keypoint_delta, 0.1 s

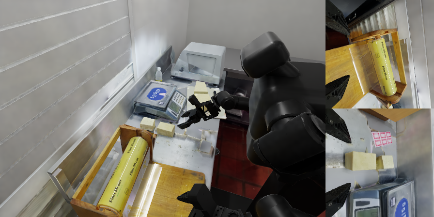R 105 781 870, -73 64 25, 34 2 94, 95. L 19 629 267, -68 59 44, 56 2 83, 95. Camera 888, 1 61 79, 100 -1 0

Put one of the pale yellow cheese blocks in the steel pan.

R480519498502501504497498497
